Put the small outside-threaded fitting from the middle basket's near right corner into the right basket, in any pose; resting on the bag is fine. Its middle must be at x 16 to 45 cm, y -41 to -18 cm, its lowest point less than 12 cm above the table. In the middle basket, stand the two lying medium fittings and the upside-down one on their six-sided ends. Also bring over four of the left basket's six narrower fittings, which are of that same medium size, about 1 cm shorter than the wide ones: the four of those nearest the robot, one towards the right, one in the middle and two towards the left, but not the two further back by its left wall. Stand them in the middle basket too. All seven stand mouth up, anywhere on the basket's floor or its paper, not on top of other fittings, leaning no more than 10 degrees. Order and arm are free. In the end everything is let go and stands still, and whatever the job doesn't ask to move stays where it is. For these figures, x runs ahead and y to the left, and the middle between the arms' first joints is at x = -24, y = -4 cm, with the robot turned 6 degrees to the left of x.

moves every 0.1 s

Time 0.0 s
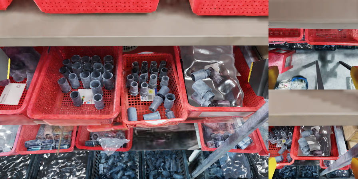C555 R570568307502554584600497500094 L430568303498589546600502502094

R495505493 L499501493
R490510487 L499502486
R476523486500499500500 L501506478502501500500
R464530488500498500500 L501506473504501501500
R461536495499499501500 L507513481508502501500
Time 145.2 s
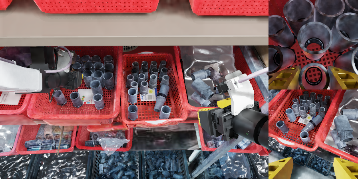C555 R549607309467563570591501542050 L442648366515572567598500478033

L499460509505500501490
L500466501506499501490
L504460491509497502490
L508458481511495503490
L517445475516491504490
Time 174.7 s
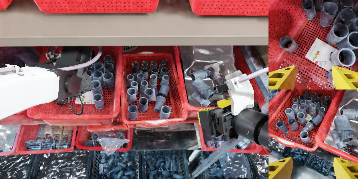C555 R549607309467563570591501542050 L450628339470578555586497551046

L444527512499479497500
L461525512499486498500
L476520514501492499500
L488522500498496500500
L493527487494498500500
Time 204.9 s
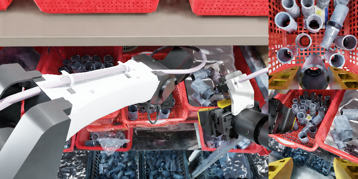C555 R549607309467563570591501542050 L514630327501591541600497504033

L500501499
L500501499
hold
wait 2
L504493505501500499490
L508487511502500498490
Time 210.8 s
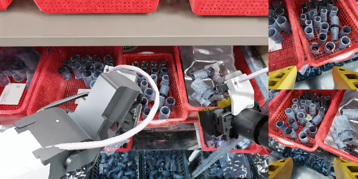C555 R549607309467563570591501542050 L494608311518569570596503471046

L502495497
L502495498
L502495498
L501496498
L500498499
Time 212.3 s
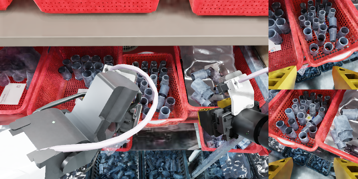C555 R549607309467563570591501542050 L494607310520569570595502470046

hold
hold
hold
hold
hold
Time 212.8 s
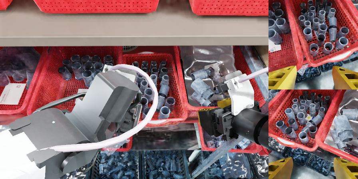C555 R549607309467563570591501542050 L494607310520569570595502470046

done
